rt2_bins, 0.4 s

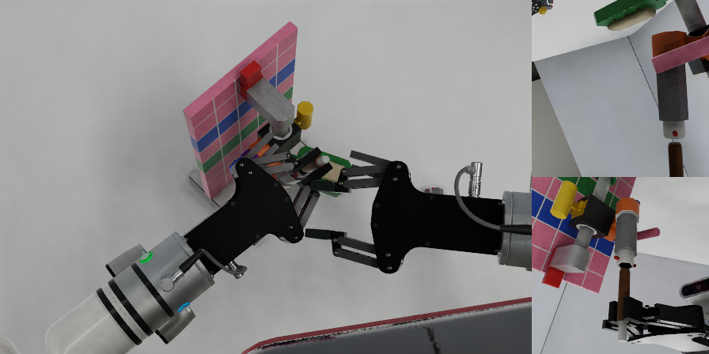R 252 -21 327, 33 91 -24, -92 25 -30, 32. L 309 -23 288, 51 -86 -1, 81 47 34, 10. Camera 100 55 831, 35 -6 -93, -16 -99 0

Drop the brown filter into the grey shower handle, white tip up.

0 128 128 128 128 128 128 118 129 129 126 128 128 128 255
